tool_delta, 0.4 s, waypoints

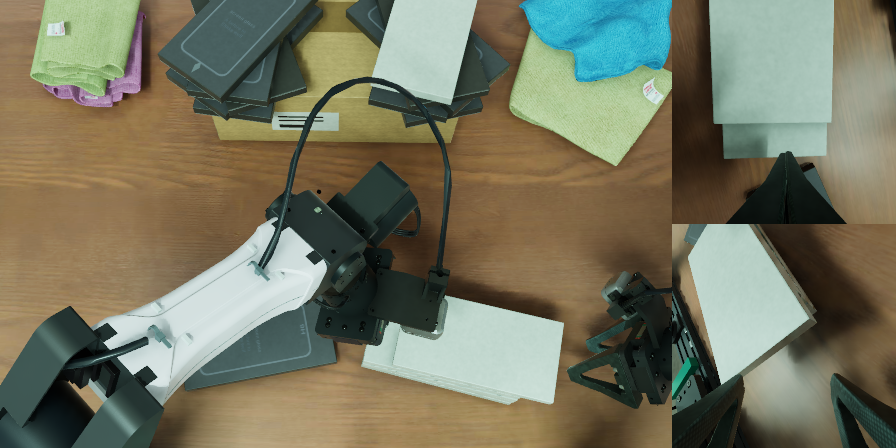R 293 829 140, -71 70 8, 59 53 61, 59. L 48 802 178, 34 93 -15, -25 -7 -97, 0. Camera 904, 0 94 35, 100 0 0

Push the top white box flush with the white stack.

R489493507480476431501 L516489479508505504500
